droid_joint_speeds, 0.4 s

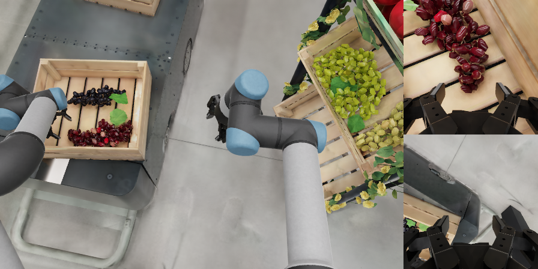R joints -175 -74 93 -108 -74 60, 563 -2 821, -4 27 -96, -83 -55 -12, 65. L joints -152 -40 80 -112 -111 135, 551 597 546, -10 -45 -89, -97 23 -1, 75. Camera 168 -42 1788, 35 7 -93, 20 -98 0

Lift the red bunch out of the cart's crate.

[0.01, -0.01, 0.02, -0.05, -0.01, 0.43, 0.24, -0.01, 0.02, 0.03, -0.05, 0.00, -0.01, 0.12]
